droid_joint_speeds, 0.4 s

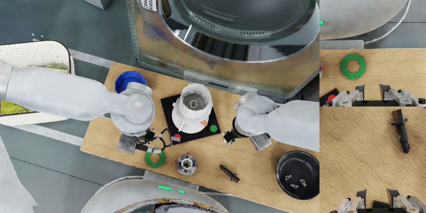R joints 36 65 -113 94 -63 33 -15, 406 -145 191, 0 2 -100, -71 70 1, 31. L joints -28 -43 88 -122 23 -9 67, 298 136 303, 0 0 -100, 2 100 0, 23. Camera 105 22 1264, 31 8 -95, 26 -97 0

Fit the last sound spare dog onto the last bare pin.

[0.06, 0.04, -0.21, -0.27, -0.16, -0.07, 0.41, 0.67, 0.00, 0.00, 0.00, 0.00, 0.00, 0.00, 0.00, 0.75]
